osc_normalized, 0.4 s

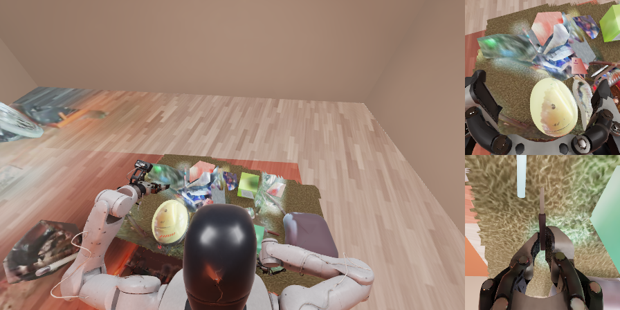R 209 -201 28, 0 0 -100, 100 4 0, 6. L 455 344 388, 80 -21 -57, -27 -96 -2, 121. Camera -45 -34 1146, 68 3 -73, 6 -100 2

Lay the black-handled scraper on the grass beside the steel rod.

[0.006, 0.053, -0.034, 0.000, 0.000, 0.000, 1.00, 0.000, 0.000, 0.000, 0.000, 0.000, 0.000, -1.00]
